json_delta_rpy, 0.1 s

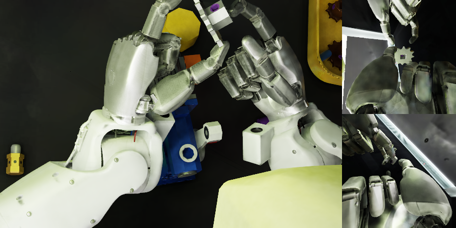R 434 -31 325, 15 80 57, -91 -11 40, 46, tips -52 -70 200, -47 -123 200, -22 -77 100, -1 -79 92, 17 -86 81. L 435 12 331, 45 -83 32, 82 53 22, 55, tips -52 68 199, -53 137 200, -21 76 100, 0 78 94, 19 84 83. Camera 140 211 900, 29 -24 -93, -3 -97 24

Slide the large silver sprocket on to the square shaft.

{"right": {"grip": 0.51}, "left": {"position": {"x": 0.2, "y": 0.4, "z": -0.4}, "rotation": {"roll": -0.1, "pitch": 0.4, "yaw": 0.1}, "grip": 0.13}}
